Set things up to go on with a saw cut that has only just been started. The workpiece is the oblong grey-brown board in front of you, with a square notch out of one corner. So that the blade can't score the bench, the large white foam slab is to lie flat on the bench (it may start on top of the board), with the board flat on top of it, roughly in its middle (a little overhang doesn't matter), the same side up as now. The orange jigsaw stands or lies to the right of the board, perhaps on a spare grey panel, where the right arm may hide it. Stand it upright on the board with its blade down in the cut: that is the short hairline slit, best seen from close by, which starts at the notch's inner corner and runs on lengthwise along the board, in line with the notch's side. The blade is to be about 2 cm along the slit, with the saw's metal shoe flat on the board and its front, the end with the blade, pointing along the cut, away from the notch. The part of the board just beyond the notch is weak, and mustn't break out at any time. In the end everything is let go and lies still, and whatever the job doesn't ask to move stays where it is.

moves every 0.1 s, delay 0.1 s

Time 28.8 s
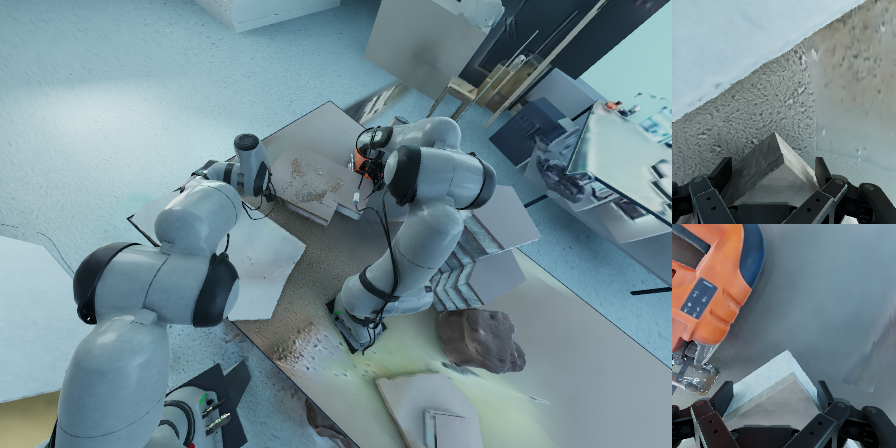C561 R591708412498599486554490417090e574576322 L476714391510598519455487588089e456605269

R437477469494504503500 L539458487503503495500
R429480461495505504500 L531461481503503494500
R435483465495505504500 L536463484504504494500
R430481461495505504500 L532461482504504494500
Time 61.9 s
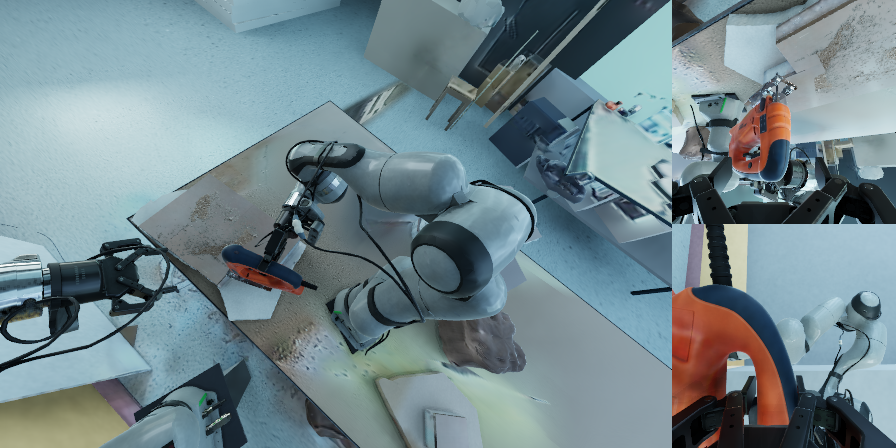C561 R489646285462504407496400498047e571561284 L444643285572559537455499589089e459570164

R494461489495505512490
R494461489495505512490
R494458491495505512490
R494455493495504512490
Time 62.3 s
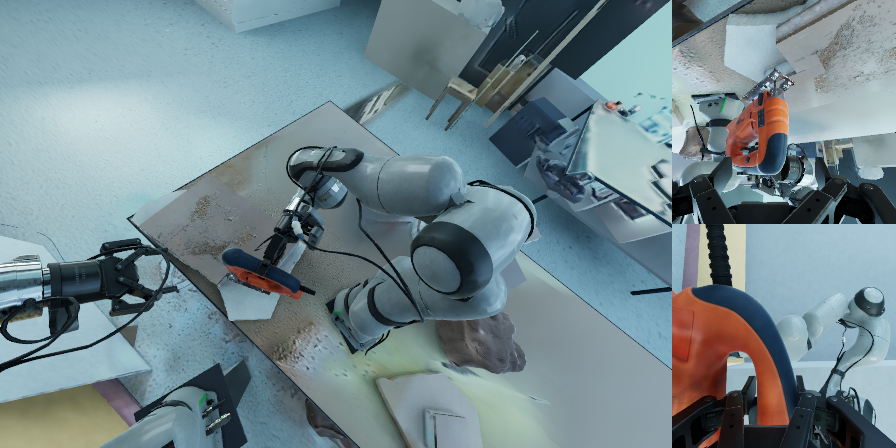C561 R489648283460503409496400499047e571561284 L444643285572559537455499589089e459570164

R495453494496503512490
R495452495496503512490
R495452495496503512490
R496452495496503512490
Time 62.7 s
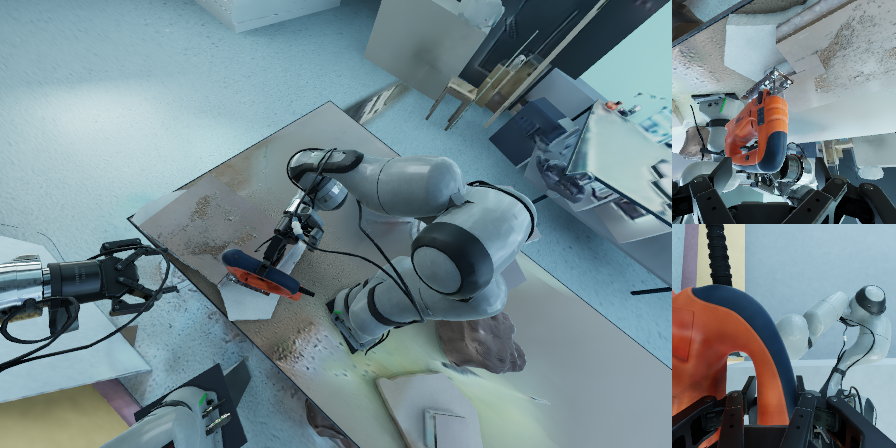C561 R488649283458502409496400499047e571561284 L444643285572559537455499589089e459570164

R498455494496502511490
R500461494497500509490
R502472495498500507490
R501484497499499504490
